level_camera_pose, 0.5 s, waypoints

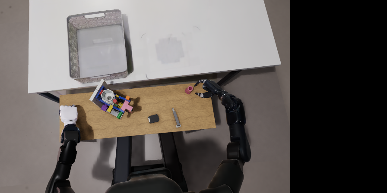R 270 1105 292, -92 39 -4, -4 -1 100, 35, tips -55 87 161, -59 140 173, -48 91 112, -66 101 104, -85 106 97. L -398 1101 153, -41 91 3, 4 -2 100, 67, tips -5 81 164, -6 166 169, 13 109 112, 26 107 111, 47 108 113. Camera 1061, -1 97 22, 100 1 0
R567776323408539496496499600035t500500500i500500500m500500500r500500500l500500500 L401775288459591503504498600067t500500500i500500500m500500500r500500500l500500500

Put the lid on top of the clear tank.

R568776323408539497496499600041t500501500i500499500 L401778288459591503504499600073t500501500i500499500
